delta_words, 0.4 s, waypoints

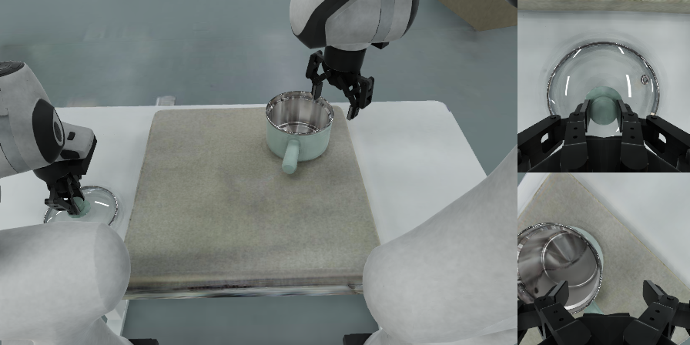R 154 515 666, -3 100 3, 71 4 -71, 85. L -402 661 527, 0 100 0, 4 0 -100, 30. Camera 722, -1 74 68, 100 1 0

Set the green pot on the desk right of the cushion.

R left 7 down 10 away 13 ccw 3 L left 3 down 10 away 15 cw 1 close 30
